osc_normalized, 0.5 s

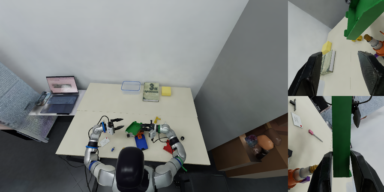R 304 -18 210, 12 99 -10, 51 2 86, 20. L 327 119 225, 36 -92 -17, -59 -9 -80, 45. Camera -48 -63 1021, 62 3 -79, 2 -100 -2

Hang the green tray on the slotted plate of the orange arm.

[-0.018, -0.080, 0.011, 0.054, -0.011, 0.084, 1.00, -0.051, -0.134, -0.028, -0.005, -0.079, -0.131, -0.13]
